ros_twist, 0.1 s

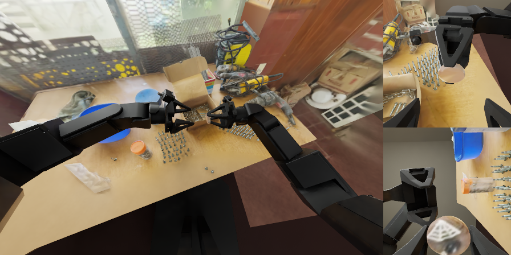R 470 -51 212, -3 99 -10, -1 -10 -99, 41. L 455 30 241, 17 -95 -27, -99 -17 -1, 64. Base. Camera 217 26 568, 50 -1 -87, -1 -100 1

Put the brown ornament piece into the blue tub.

right_twist: {linear: {x: -0.007, y: 0.040, z: 0.023}, angular: {x: 0.14, y: -0.06, z: 0.03}}
right_gripper: {position: 0.000}
left_twist: {linear: {x: -0.017, y: -0.034, z: -0.025}, angular: {x: -0.05, y: 0.08, z: 0.00}}
left_gripper: {position: 0.065}
cmd_vel: {linear: {x: 0.000, y: 0.000}, angular: {z: 0.00}}
